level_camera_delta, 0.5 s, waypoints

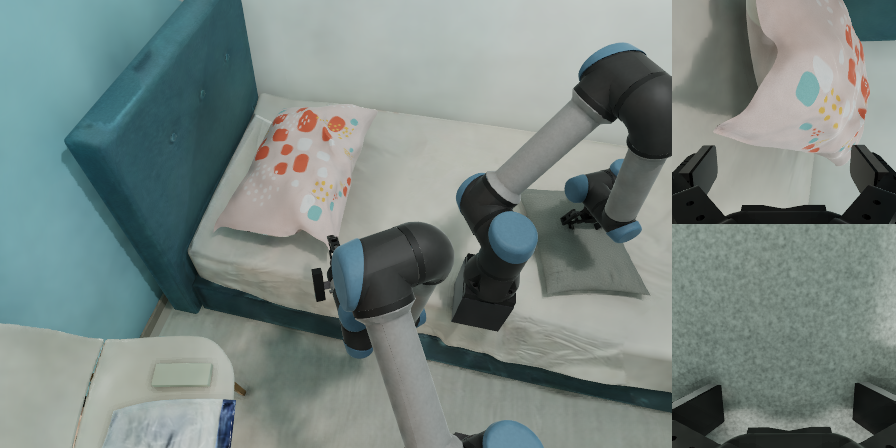R 815 1207 891, 0 100 0, 100 0 -2, 85. L -15 1084 729, -20 38 90, -8 -93 37, 85. Camera 1679, 0 80 61, 100 0 0

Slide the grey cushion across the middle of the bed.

R460500525500500500501 L500501500500501500501
